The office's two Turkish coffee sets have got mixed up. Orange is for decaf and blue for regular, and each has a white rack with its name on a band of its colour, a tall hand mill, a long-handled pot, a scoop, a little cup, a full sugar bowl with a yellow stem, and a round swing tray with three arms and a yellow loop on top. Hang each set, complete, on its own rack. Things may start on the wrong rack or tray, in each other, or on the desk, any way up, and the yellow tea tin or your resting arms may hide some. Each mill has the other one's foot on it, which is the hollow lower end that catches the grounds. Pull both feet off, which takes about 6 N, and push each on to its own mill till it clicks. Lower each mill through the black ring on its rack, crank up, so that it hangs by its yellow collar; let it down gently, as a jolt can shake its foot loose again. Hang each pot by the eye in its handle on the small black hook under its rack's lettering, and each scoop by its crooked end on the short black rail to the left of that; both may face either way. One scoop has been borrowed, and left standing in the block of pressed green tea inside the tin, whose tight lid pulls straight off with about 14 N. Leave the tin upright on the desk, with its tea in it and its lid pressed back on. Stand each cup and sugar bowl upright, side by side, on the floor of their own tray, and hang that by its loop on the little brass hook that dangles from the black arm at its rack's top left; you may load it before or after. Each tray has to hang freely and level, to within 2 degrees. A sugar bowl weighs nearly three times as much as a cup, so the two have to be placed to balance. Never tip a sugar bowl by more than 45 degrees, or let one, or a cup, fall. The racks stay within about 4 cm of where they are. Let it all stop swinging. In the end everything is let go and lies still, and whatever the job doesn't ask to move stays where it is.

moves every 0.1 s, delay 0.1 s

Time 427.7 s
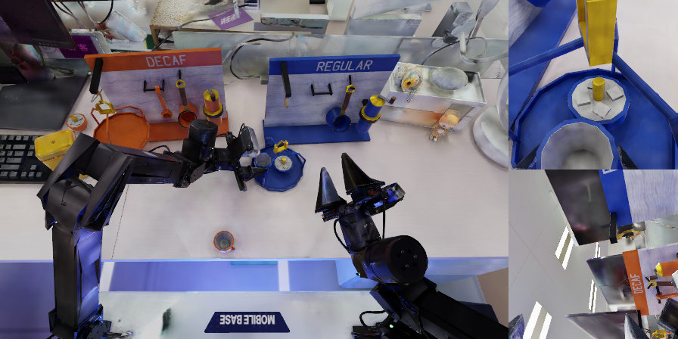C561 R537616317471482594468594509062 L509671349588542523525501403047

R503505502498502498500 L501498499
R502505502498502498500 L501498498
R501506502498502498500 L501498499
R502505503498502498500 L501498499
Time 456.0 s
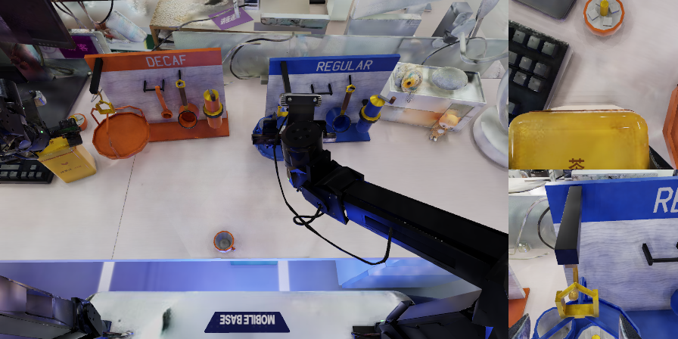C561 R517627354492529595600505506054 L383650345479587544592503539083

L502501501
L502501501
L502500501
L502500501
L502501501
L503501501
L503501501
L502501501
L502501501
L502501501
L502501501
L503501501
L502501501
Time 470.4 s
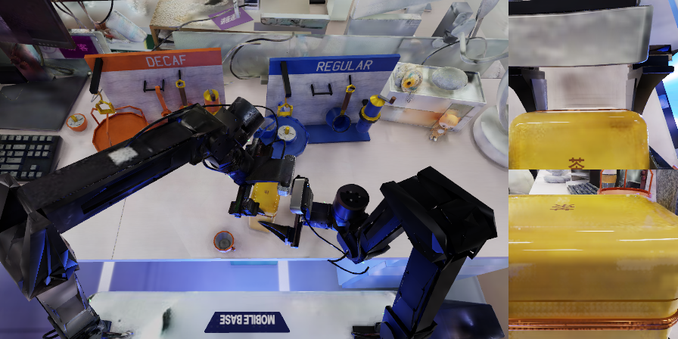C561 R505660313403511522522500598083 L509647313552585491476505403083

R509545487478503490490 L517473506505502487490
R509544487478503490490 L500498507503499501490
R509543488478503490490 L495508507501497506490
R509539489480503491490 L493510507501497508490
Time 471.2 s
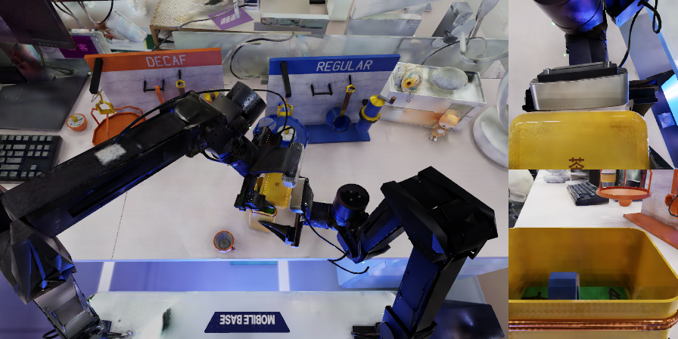C561 R505660313403511522522501598083 L513637312559580489473507404083

R505517496492502496490 L492512507501497509490
R504514497493502496490 L493512508501497508490
R504512497495501497490 L493512508501497508490
R503511497495501498490 L492511508501497507490
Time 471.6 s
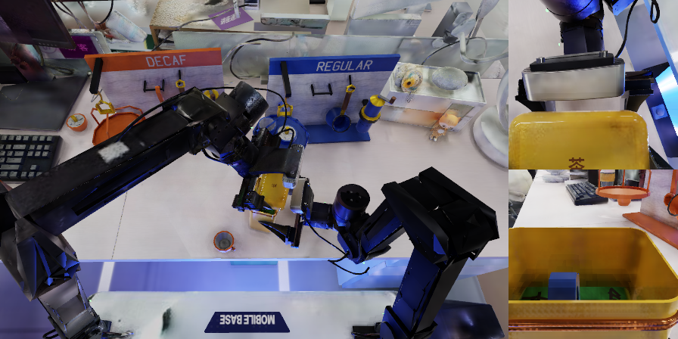C561 R506660313403511522523501597083 L512638312555583488473504404083

R502508497497500498490 L493511508501497507490
R502506498498500499490 L493511508501497507490
R502504499499500499490 L493511508502497507490
R502503499 L493511508502497506490
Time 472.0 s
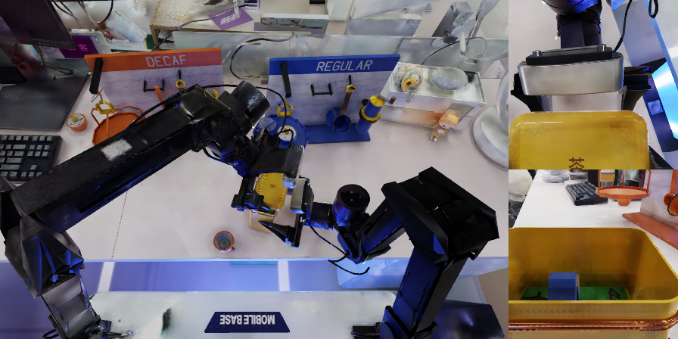C561 R506660313403511522523501597083 L511638312552584487474502404083

R501504499 L494510508502498505490
R501504498 L495509508502498505490
R502504498 L495509509502498504490
R502504498 L495510509503497504490
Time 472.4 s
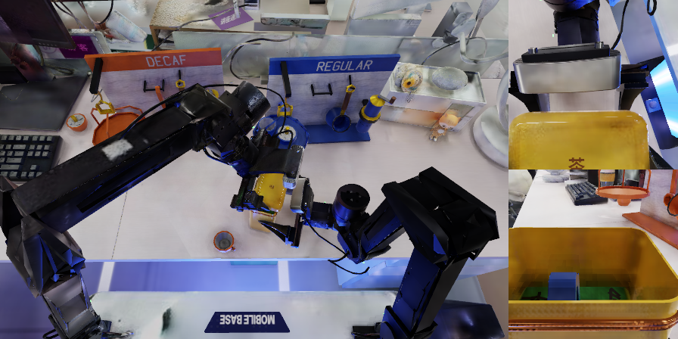C561 R506660314403511522523501597083 L511638312551585487474501404083

R502504498 L496510508503498504490
R502504499 L496509509503498504490
R502504498 L495508509503498504490
R501504498 L495508509503497504490
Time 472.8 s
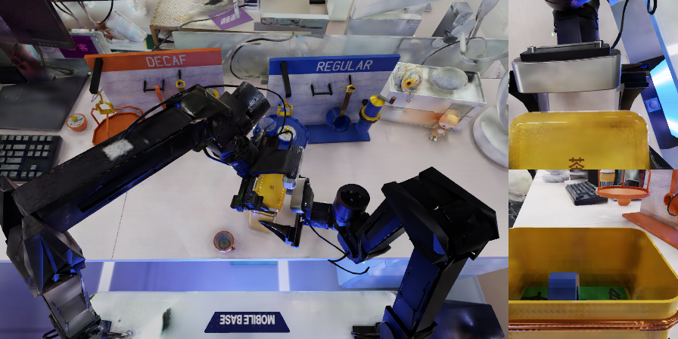C561 R506660314403511522523501597083 L511639312551585487474501404083

R501504498 L495508509503497504490
R501504498 L495509509503498504490
R501504498 L496508509503498504490
R502504498 L496508509503498504490
R502504499 L495508509503497504490
R501504498 L495509508502497504490
R501504498 L495509508502498504490
R501504498 L495509508503498504490
R502504498 L495509508503498504490
R502504498 L495509508502498504490
R501504498 L495509509503498504490
R501504498 L495509508503498504490
R501504498 L495509508503497504490
R502504498 L495509509502497504490
R502504498 L496508509503498504490
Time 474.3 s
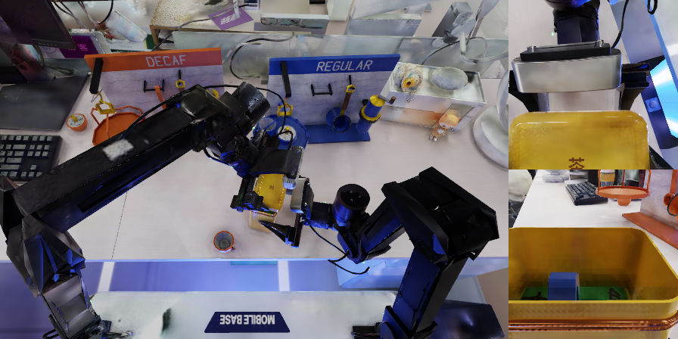C561 R506660314403511522523501597083 L511639312551585487474501404083

R501504498 L496507509503498504490
R501504498 L495508508503498504490
R501504498 L495509508502498504490
R502504498 L495509508502498504490
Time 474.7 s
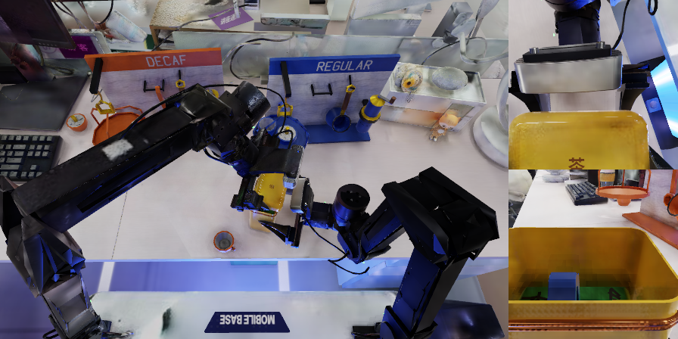C561 R506660314403511522523501597083 L511638312551585487474501404083

R502504499 L491509508502495504490
R501504498 L487509509502493504490
R501505498499500499507 L472506510503485504490
R501505498 L460503513504477504490
R502504498499500499514 L449500515503470504490
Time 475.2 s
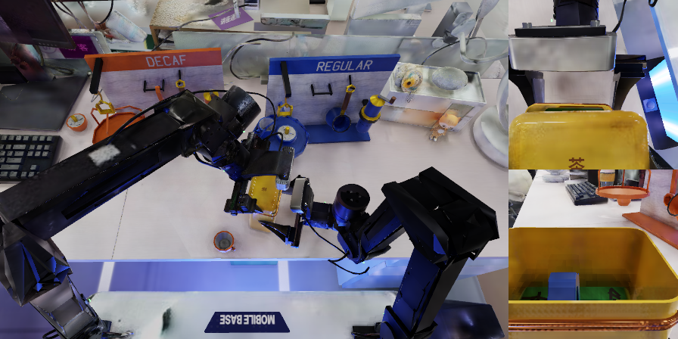C561 R506660314403511522523501597083 L503638311552585493486500401083

R502505499 L444500516503467504490
R503503498 L440501515502465505490
R504502497 L439501514502465505490
R511497495 L439501513502465504490
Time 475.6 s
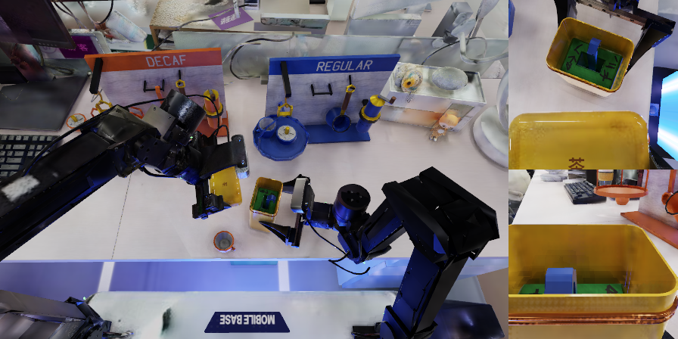C561 R506661314403512523524501597087 L485636313550586511520500402083

R517492493 L438500513501464504490
R524486491 L437500513501464504490
R528484489 L436501511500464505490
R525479489 L437502509500466505490
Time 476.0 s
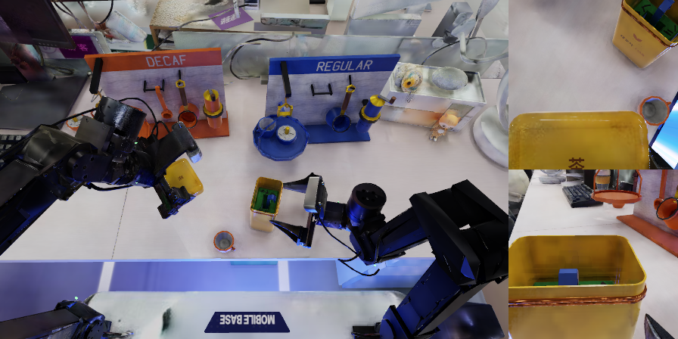C561 R513655313404511525525500597087 L463633315542586530558501419083

R521476489497497500500 L439502508499468505490
R512470491496499499500 L451504507499474506490
R505466494495501498500 L463505506499480506490
R498472496491508496500 L476506506499488505490
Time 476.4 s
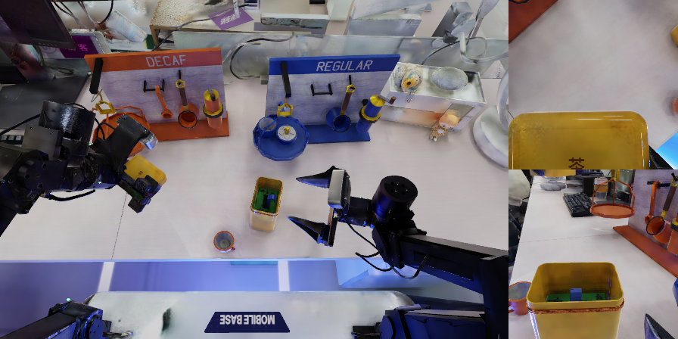C561 R521642311404511525525498597087 L446631316529586541581501442083

R494481497486514495500 L484506506500493505490
R493492499482520493500 L489506505500495505490
R493499501481523492500 L490506505500496505490
R493504501480525492500 L490506505500496505490
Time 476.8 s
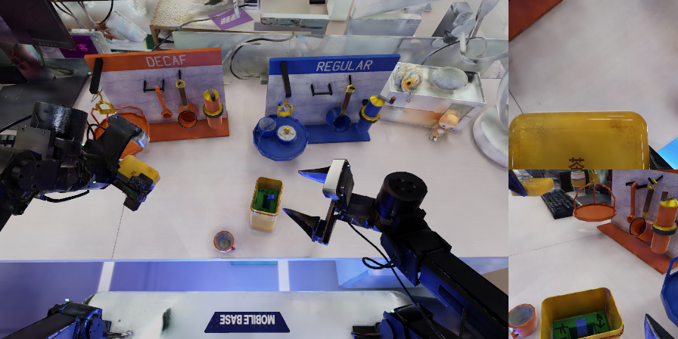C561 R518633310411521540543506590087 L443631316526587542584500446083

R494506501481525492500 L490506505500496505490
R495506501481526492500 L490506505500496505490
R495506501482526492500 L490506505500496505490
R496507501482527492500 L490506505500496505490
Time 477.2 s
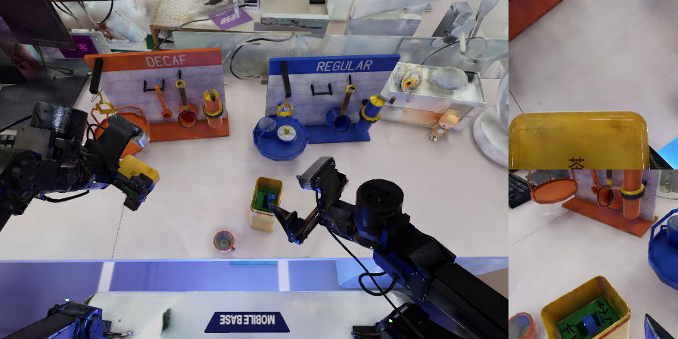C561 R514633310429540558568517571087 L443631316526587542584500446083

R496508501482527491500 L490506505500496505490
R496508500481528491500 L492504505500497503490
R497508499482528491500 L495502504
R498510498482528490500 L498501502
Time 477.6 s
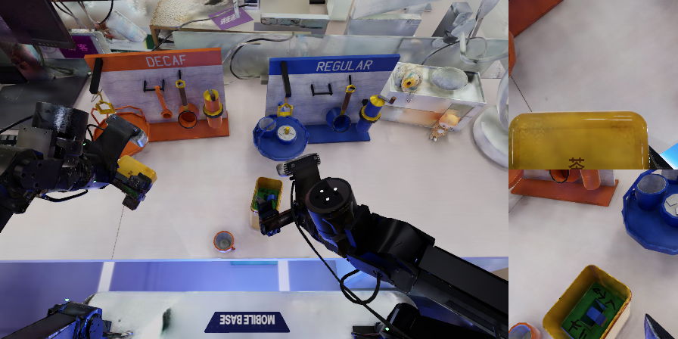C561 R509634311460562567591519537087 L441633317522588542586503449083

R498511497482529490500 L499501502
R498512496482529490500 L499501502
R499512495483528490500 L499501502
R501514495485526490500 L499501501
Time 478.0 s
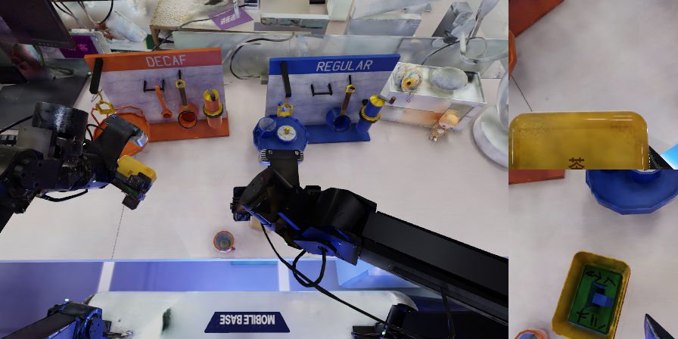C561 R506636311486578562599513505087 L441633317522588543586503449083

R502516494486523490500 L499501501
R504514495490516492500 L498500501
R505510496494511495500 L498500502
R504505496497506497500 L499500502
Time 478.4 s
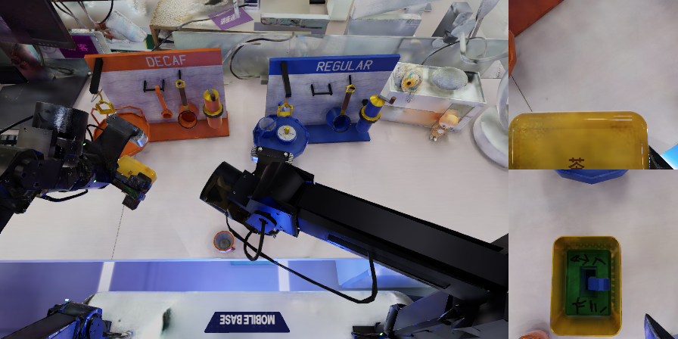C561 R505641310508586551598503480087 L441633317522588542586503449083

R504503497498502498500
R504502498 L499500501
R503502498 L499500501
R503502498 L498500502
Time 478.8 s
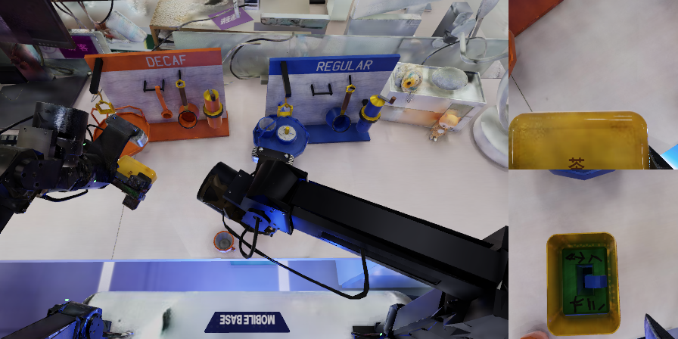C561 R505641310510586549597502476087 L441633317522588542586503449083

R503502498 L498500502
R503502498
R503502498
R503502498
R502501499
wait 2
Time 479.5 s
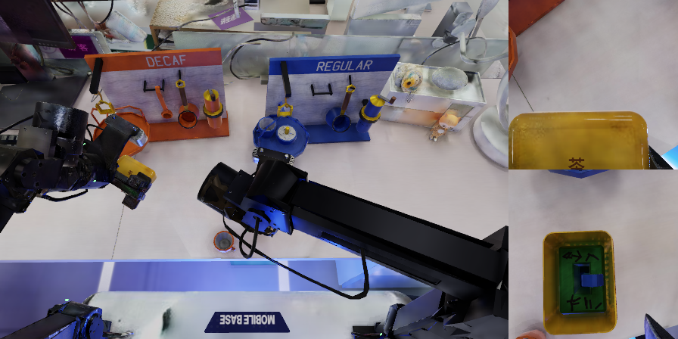C561 R506641310511587549597501477087 L441633317522588543586503449083

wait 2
R501504502
R501506503
R501514508500499500500
R501519512
R500513509
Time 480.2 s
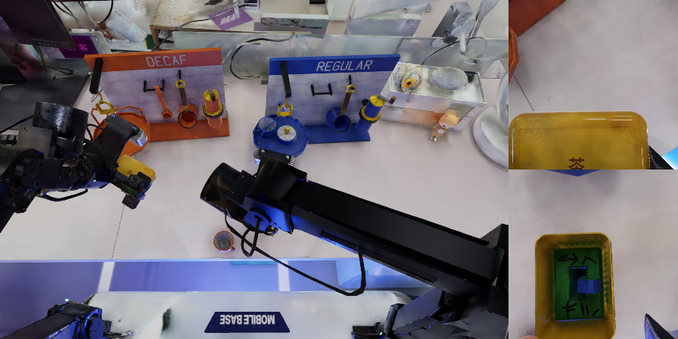C561 R507645311512587548597500476087 L441633317522588543586503449083

R499512508501498501500
R499513508
R499512508
R499509508
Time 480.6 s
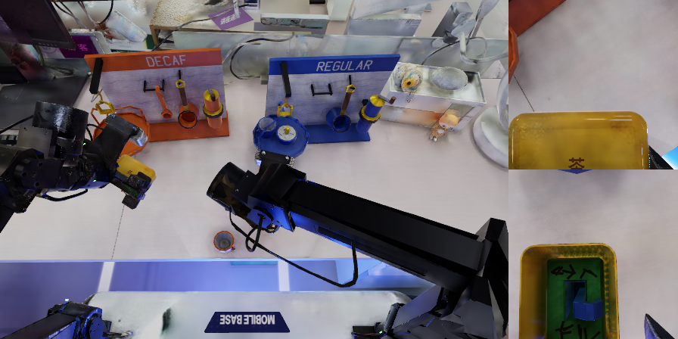C561 R508651315511587548597500477087 L441633317522588543586503449083

R499508506
R499508505
R499507505
R499508505
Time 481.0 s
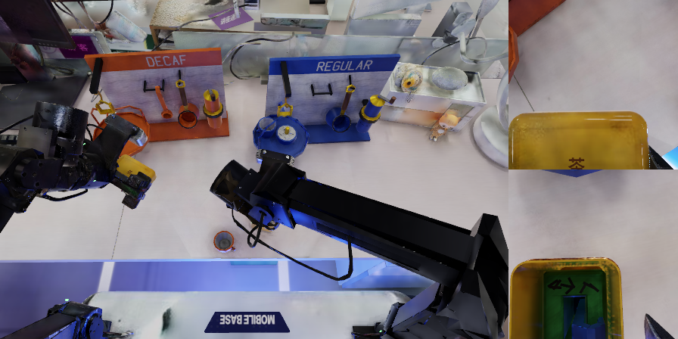C561 R508653316511587548597500478087 L441633317522588543586503449083

R499505503
R499504502
R499504502
R500503502
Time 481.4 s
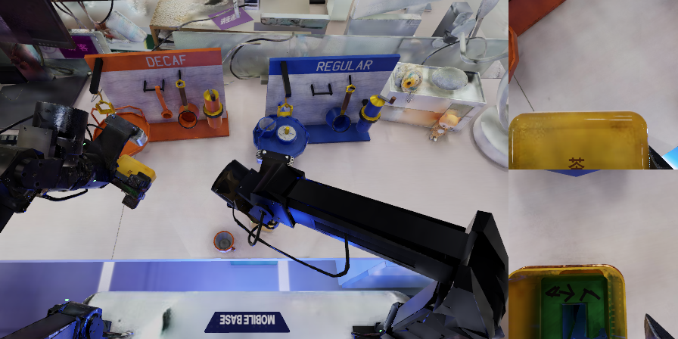C561 R508655317511587548597501478087 L441633317522588543586503449083

R499502502
R499501501500499500460
R499501501500499500460
R499500501500499500473
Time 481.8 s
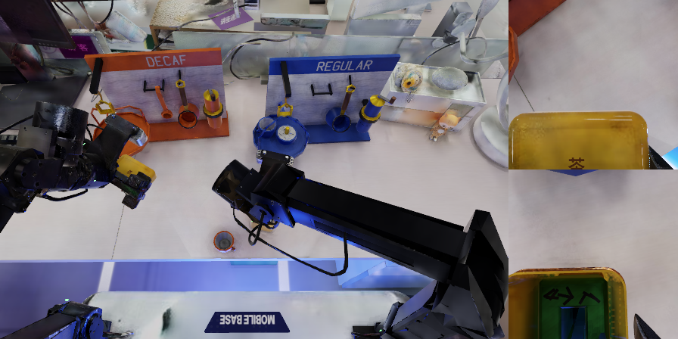C561 R508656317511587548598500478066 L441633317522588543586503449083

R500500501500499500488
R500501500500499500488
R499501500500499500488
hold
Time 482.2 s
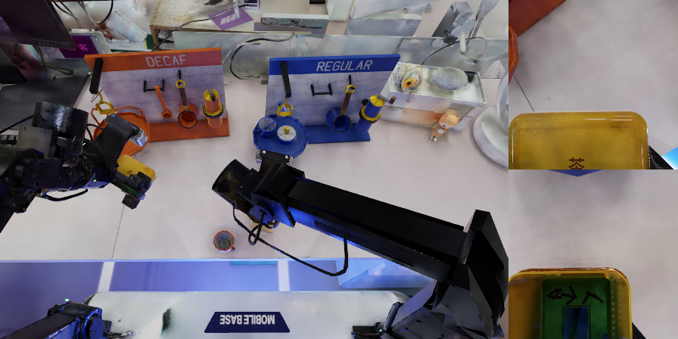C561 R508656318510587548598500479059 L441633317522588543586503449083

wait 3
R500499500
R500498501
R499495501501497500490
R499492501501493501490
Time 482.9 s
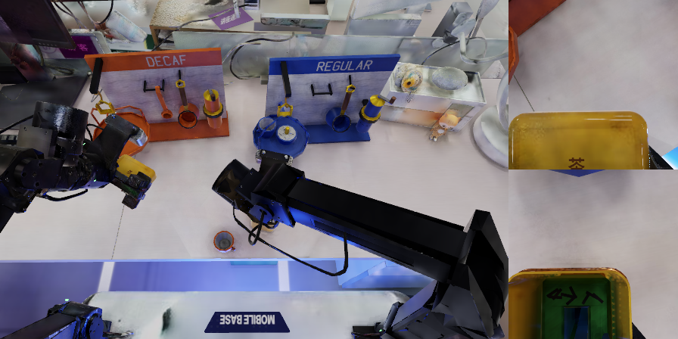C561 R508656318510587548598500480059 L441633317522588543586503449083

R498491502501485501490
R497490503502479501490
R495491504504473501490
R494492504504470501490
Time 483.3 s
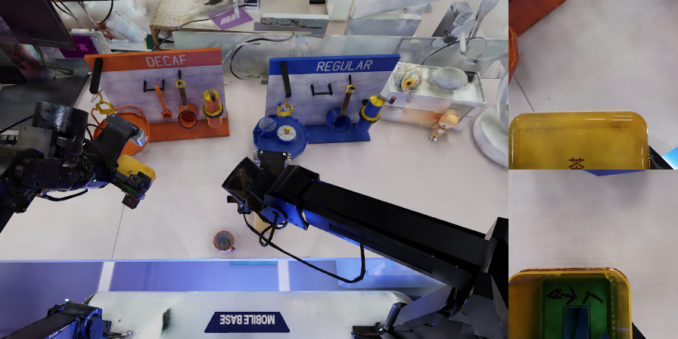C561 R508655317500588548600500499059 L441633317522588543586503449083

R493492504504468501490
R491492504504468501490
R491492504504467501490
R491492503504467501490
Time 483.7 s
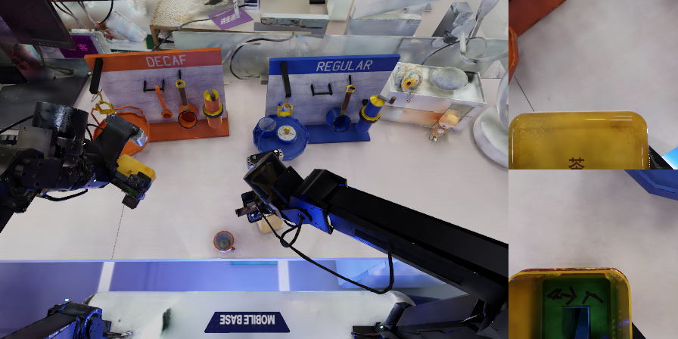C561 R507655317482588544593500537059 L441633317522588543586503449083

R492492502504467502490
R492492502504467502490
R492492501503467502490
R492492500503467502490
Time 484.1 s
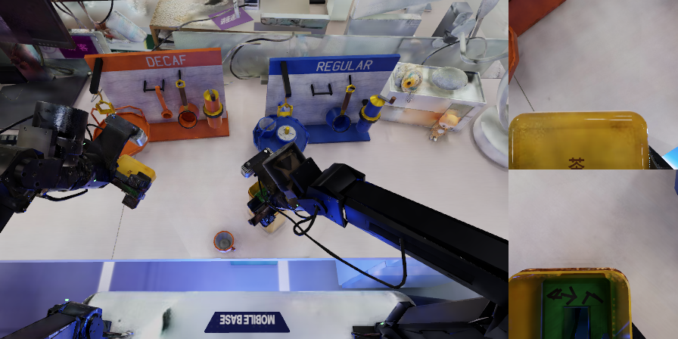C561 R506655316466588533571501570059 L441633317522588543586503449083

R492492499503467502490
R492493498503466502490
R493493498502466502490
R494493497502466502490
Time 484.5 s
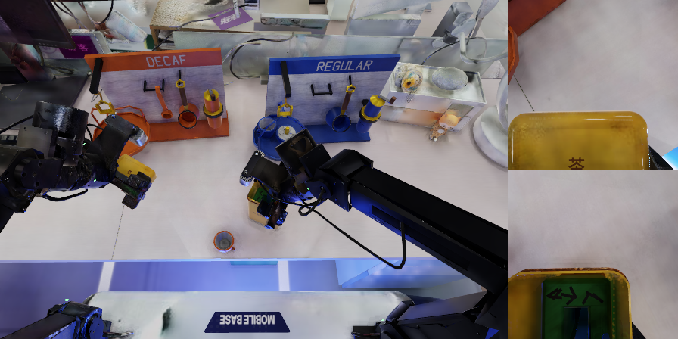C561 R505655315456588518538500592059 L441633317522588543586503449083

R495494496502467502490
R495495495501468502490
R495497495500474502490
R495499494500480503490
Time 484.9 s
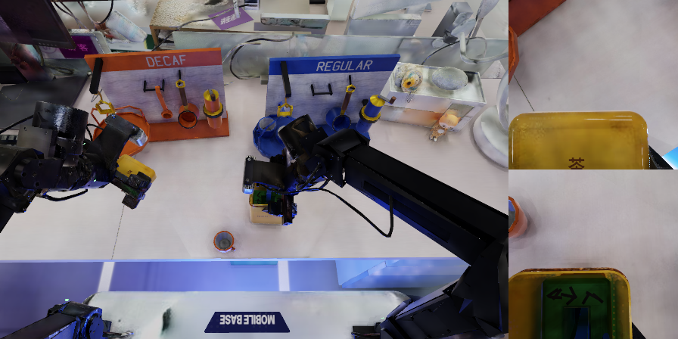C561 R505655314453588501501500600059 L441633317522588543586503449083

R496500495500488503490
R497501496499494502490
R497501497498497501490
R498502497
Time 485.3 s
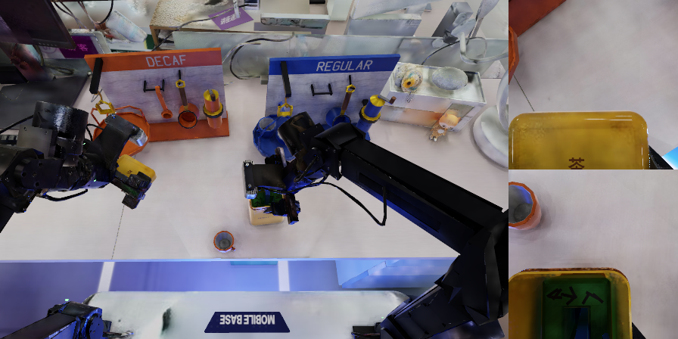C561 R505655314452587495488499599059 L441633317522588543586503449083

R498502497
R499501497
R499501497
R499501497
R499501497
R499501497
R499501497
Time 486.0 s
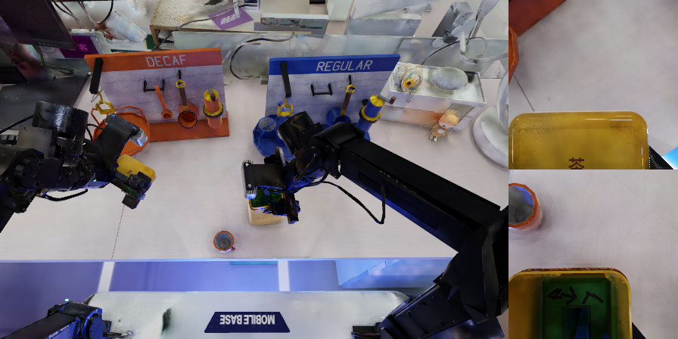C561 R504655314451587494487499599059 L441633317522588543586503449083

R499501497
R500501498
R500501498
R500501498500500500522
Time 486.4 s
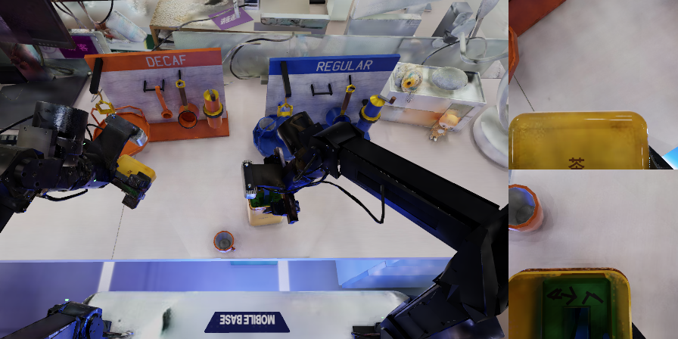C561 R504655313451587494487500599059 L441633317522588543586503449083

R500501498500500500522
R499500499500500500516
R499498501
R499498501
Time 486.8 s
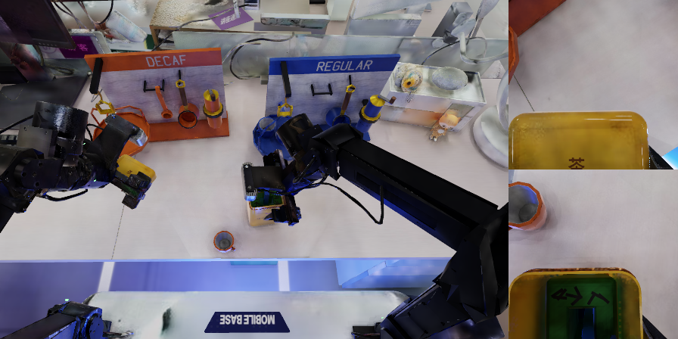C561 R504656313452587493486501599080 L441633317522588543586503449083

R499498501
R499498501
R500495501
R501493502
R505484502
R509477502
R511472502501503500500
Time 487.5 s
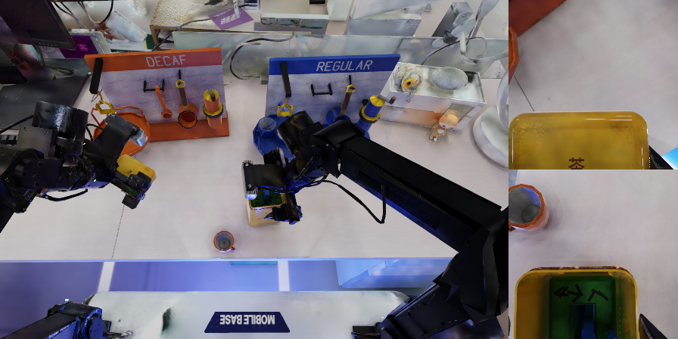C561 R505653313452587492486501599080 L441633317522588543586503449083

R511471501500505500500
R508477499499513500500
R506483499499520499500
R503490498499527499494
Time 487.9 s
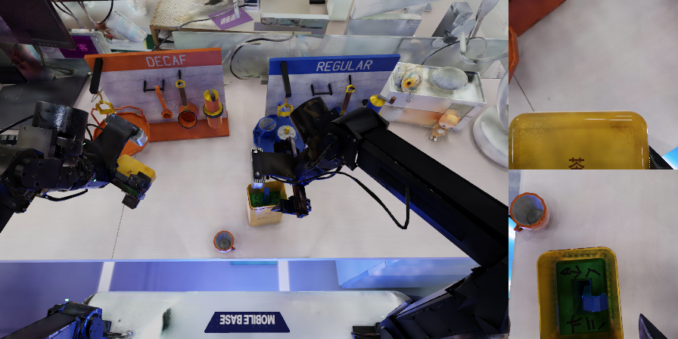C561 R508644313451587498496500600080 L441633317522588543586503449083

R500493499499530499494
R498494500499532500490
R498493501499533500493
R499493500499534500489
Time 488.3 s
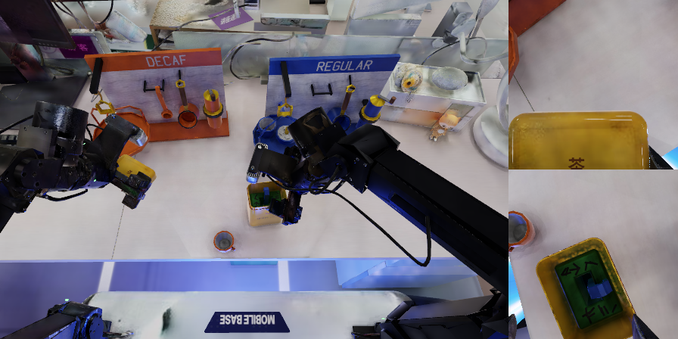C561 R508642312456589513530501595070 L441633317522588543586503449083

R499493500499534500492
R500493500499534500489
R500493500499534501493
R501493500499534501489
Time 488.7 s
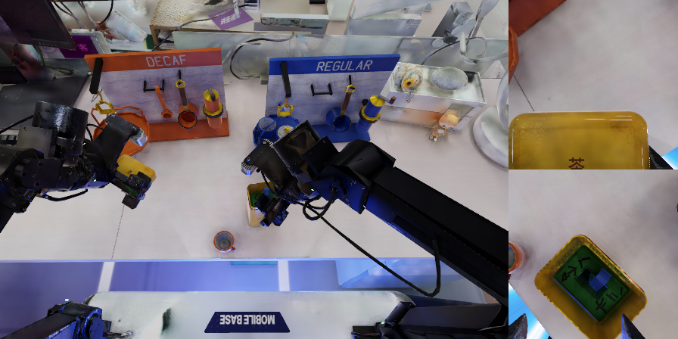C561 R507641311468590528568502573055 L441633317522588543586503449083

R501492499499534500492
R501492499500534500487
R502494499500534499491
R503495500500531499486
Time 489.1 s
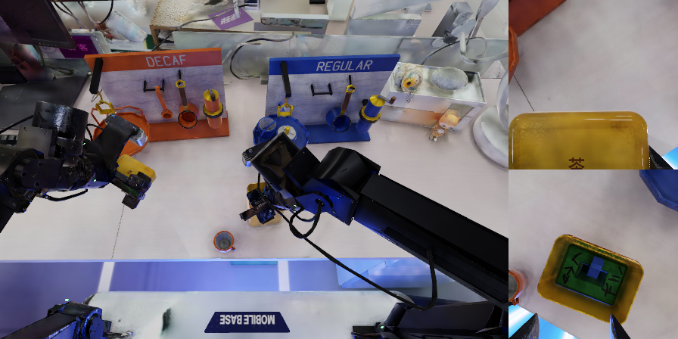C561 R507639310482591537591501541039 L441633317522588543586503449083

R503495500500528500490
R504496500500520500492
R503496501501514500500
R503497503502508499500
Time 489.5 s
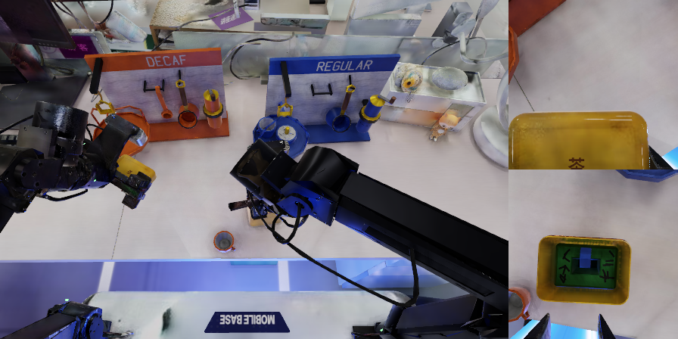C561 R507638309492592539598501519028 L441633317522588543586503449083

R502497503502504499500
R502497504502502500500
R501497504
R501497503
